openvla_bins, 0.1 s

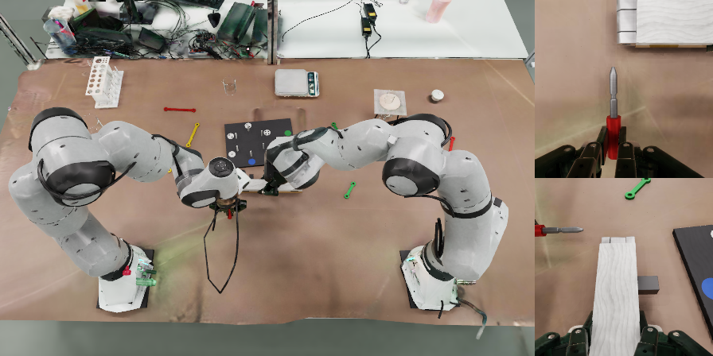R -24 33 1409, -61 37 70, -1 -89 46, 45. L -138 126 1331, 0 45 89, 100 0 1, 14. Camera 1286, 0 -45 -89

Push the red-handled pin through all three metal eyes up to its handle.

128 128 128 128 128 128 13 128 127 130 128 128 128 1
